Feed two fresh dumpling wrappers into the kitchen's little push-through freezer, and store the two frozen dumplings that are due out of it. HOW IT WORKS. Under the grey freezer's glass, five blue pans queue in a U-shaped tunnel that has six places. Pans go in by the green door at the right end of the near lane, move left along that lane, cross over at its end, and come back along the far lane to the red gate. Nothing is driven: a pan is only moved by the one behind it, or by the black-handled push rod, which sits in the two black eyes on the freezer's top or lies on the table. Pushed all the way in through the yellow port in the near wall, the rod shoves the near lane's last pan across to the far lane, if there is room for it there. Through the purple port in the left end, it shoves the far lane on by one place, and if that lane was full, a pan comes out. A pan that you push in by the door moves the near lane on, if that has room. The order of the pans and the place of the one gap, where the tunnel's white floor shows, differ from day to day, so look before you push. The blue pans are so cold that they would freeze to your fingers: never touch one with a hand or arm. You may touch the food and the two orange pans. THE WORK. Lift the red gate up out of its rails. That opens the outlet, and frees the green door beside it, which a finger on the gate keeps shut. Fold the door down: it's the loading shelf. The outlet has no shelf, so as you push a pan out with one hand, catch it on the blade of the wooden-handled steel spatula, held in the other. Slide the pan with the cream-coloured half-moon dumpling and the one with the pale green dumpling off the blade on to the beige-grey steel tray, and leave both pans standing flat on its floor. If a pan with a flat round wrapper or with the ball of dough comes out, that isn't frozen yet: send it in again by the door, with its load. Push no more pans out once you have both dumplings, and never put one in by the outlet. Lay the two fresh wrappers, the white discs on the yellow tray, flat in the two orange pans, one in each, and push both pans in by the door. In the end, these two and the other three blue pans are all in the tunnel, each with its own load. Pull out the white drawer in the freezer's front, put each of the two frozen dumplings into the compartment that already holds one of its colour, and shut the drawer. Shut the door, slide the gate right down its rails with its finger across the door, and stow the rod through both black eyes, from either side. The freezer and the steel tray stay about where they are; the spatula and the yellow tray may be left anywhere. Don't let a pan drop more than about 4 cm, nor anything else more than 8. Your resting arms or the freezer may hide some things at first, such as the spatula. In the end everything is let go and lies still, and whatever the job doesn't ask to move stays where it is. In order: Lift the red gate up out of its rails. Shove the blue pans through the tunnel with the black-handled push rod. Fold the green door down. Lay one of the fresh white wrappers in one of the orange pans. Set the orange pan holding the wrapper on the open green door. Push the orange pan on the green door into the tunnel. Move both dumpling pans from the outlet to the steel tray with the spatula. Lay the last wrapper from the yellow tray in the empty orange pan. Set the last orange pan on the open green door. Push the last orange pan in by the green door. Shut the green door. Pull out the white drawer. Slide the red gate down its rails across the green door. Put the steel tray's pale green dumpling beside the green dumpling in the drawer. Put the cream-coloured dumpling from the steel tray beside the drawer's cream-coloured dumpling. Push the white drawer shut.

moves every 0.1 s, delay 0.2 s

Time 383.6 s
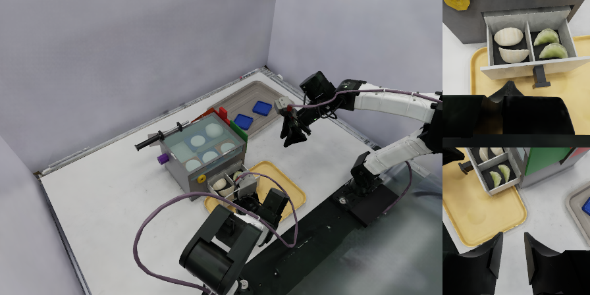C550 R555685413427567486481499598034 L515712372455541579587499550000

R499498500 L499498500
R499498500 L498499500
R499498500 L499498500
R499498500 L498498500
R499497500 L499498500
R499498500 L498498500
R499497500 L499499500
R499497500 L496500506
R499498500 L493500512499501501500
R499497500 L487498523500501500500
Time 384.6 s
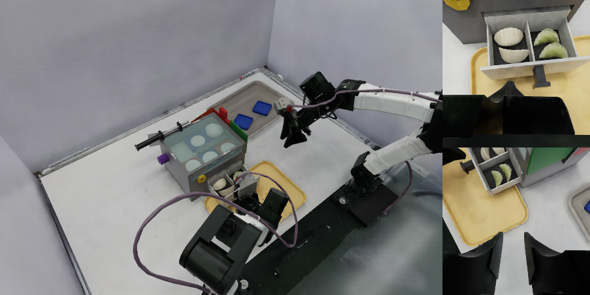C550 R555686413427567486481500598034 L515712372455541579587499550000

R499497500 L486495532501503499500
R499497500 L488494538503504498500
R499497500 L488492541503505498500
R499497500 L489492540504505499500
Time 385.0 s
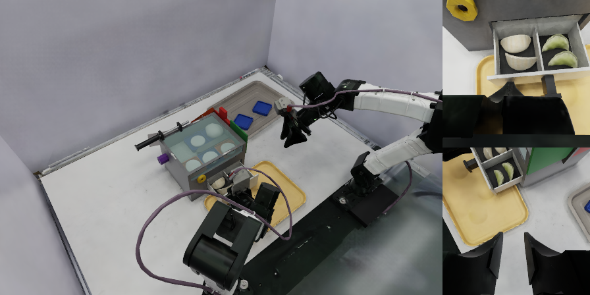C550 R555686413427567486481500598034 L509713377452542577585501552000

R499497500 L490491539504505498500
R499497500 L496491530504505498500
R499498500 L499490527504505498500
L500490525505505498500
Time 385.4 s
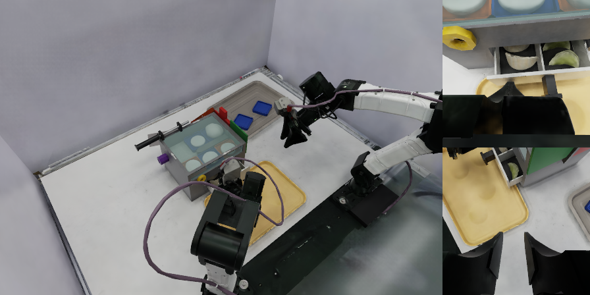C550 R555686413427567485481500598034 L502713385452543576585502553000

L498490526505505498500
L497490526506504498500
L499490523505504498500
L501490521505503498500
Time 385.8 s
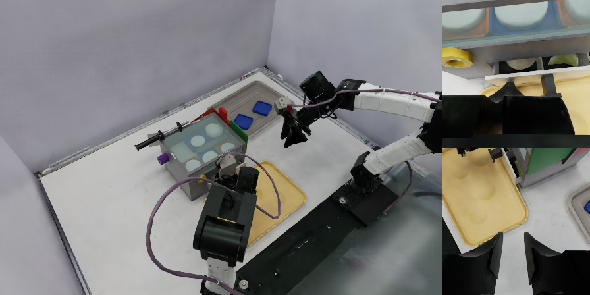C550 R555685413427567486481500598034 L500713390453543577586503551000

L501490520505503498500
L501490519505503497500
L501491514505502497500
L502492509505501497500
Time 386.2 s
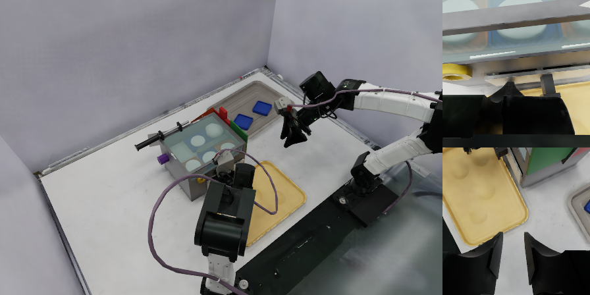C550 R555685413427567486481500598034 L498713392453543577586503551000

L502492508505500497500
L502492508505500497500
L502492508505500498500
L502492508505500498500
L502492508505500498500
L502492508505500498500
L502492508505500498500
L502492508505500498500
L502492508505500498500
L502493508504500498500
L502493508504500498500
L502493507504500498500
L502493507504500498500
L502493507504500498500
L502493500504499498500
L501493492503498498500
L502490479503498498500
L503488465503499499500
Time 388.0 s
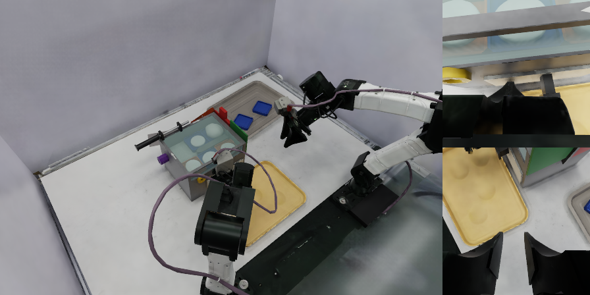C550 R555685413427567486481500598034 L498713393453543577586503551000

L502491465
L499496458496500501540
L495500454492499502540
L492502451488502504533
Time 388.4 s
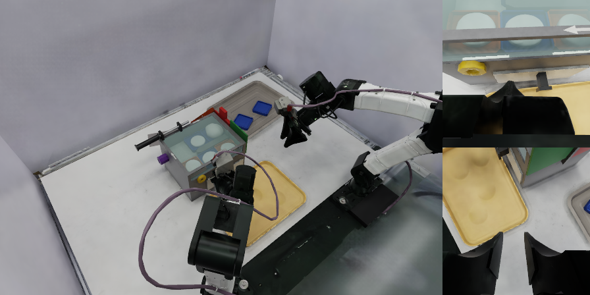C550 R555685413427567486481500598034 L499705389454536581585494552003

L492503454486504505500
L492511463485504505500
L493521468483503506500
L495528474483503505500
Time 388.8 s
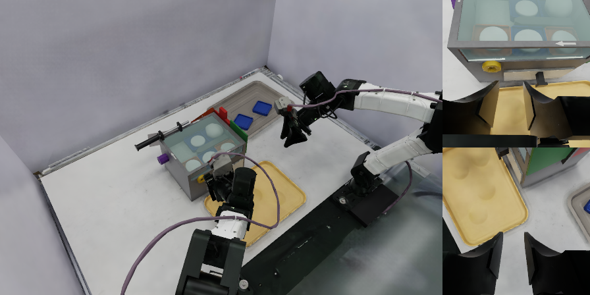C550 R555685413427567486481500598034 L498695383454532583585489551040

L496528479485502505500
L497526481487502504500
L497524483488502504500
L497524483488502504500
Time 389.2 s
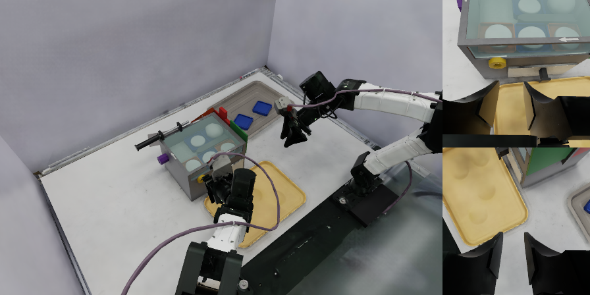C550 R555685413427567486481500598034 L497695380454534582585491551040

L497524483488502504500
L497524483488502504500
L497524483488502504500
L497523483489502504500
L498519486491501503500
L499512490494501502500
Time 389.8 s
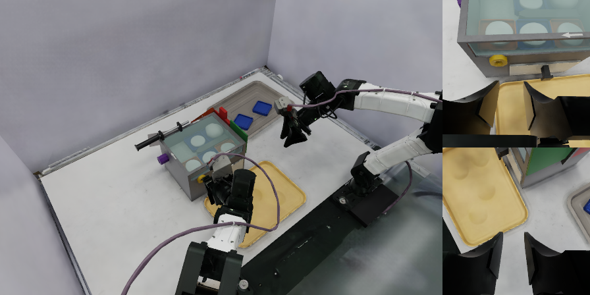C550 R555685413427567486481500598034 L497697379454537581586494551040

L500505495497501501500
L499504496
L500504496
L500504496
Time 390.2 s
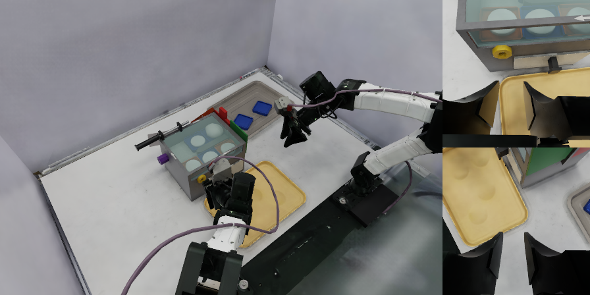C550 R555685413427567486481500598034 L497700377454540580586498551040

L500504496
L499504496
L500504496
L500503496
L500503497
L499503497
L499503497
L500503497
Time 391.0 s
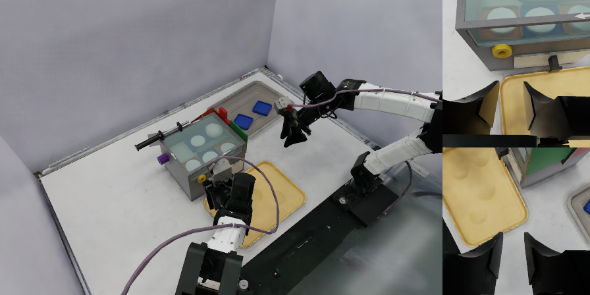C550 R555685413427567486481500598034 L497700377455540580586498550040

L500503497
L500502497
L500502497
L500502497
L499502497
L499503497
L499503498
L500503498
L500502498
L500502499
L500502499
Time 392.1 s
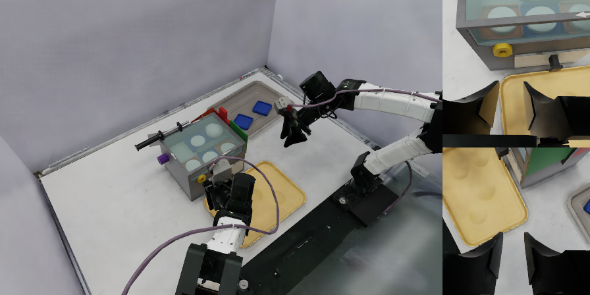C550 R555685413427567486481500598034 L497700376455540579586498550040

L500502499
L500502499
L500502499
L500502499
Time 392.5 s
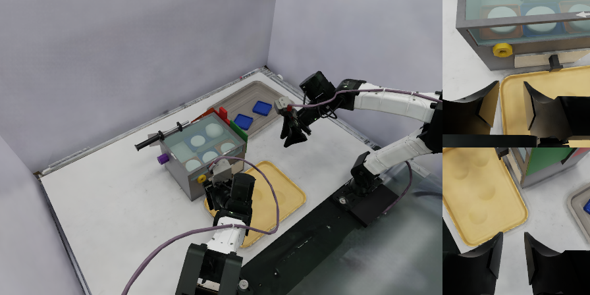C550 R555685413427567486481500598034 L497700376455540579586498550040

L500502499
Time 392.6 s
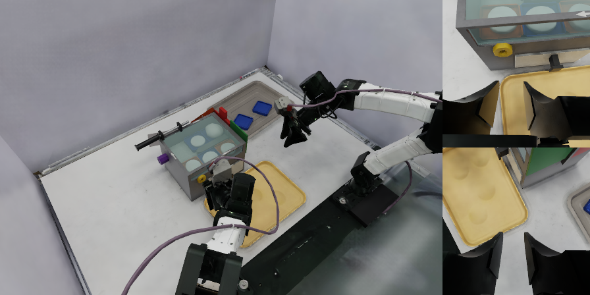C550 R555685413427567486481500598034 L497700376455540579586499550040

done
